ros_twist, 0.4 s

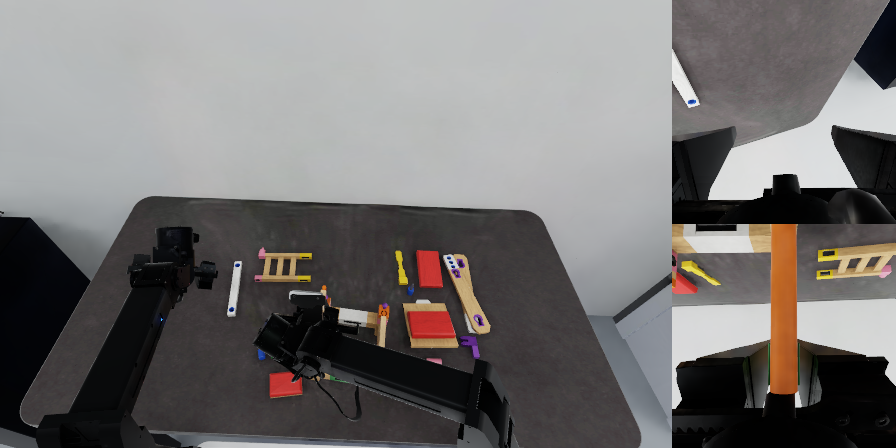R 319 77 187, 85 -10 -51, 12 99 0, 12. L 378 418 200, 52 46 -73, -20 89 42, 86. Camera -55 41 886, 66 1 -75, 4 -100 2

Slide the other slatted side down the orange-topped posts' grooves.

right_twist: {linear: {x: -0.009, y: -0.005, z: -0.005}, angular: {x: 0.00, y: -0.01, z: -0.04}}
right_gripper: {position: 0.000}
left_twist: {linear: {x: 0.000, y: 0.000, z: 0.000}, angular: {x: 0.00, y: 0.00, z: 0.00}}
left_gripper: {position: 0.088}
